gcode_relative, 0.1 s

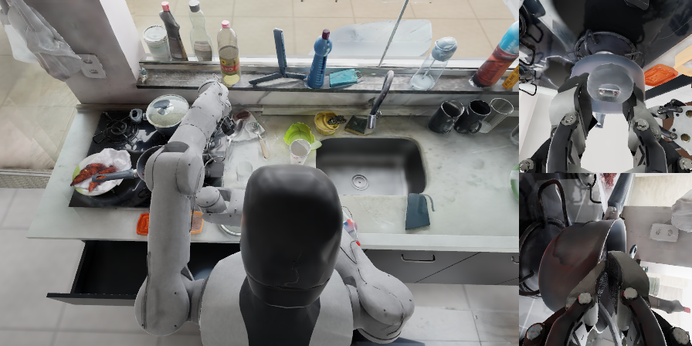R 404 397 151, 44 85 -29, 20 23 95, 0. L 536 283 172, -9 38 -92, -89 -44 -9, 28. Camera -100 27 1103, 50 2 -87, 3 -100 -1

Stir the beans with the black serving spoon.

T1 G91 G1 X0.5 Y0.3 Z-0.3
T2 G91 G1 X-1.1 Y0.6 Z2.4 A-0.3 B-0.4 C0.0 S12.4
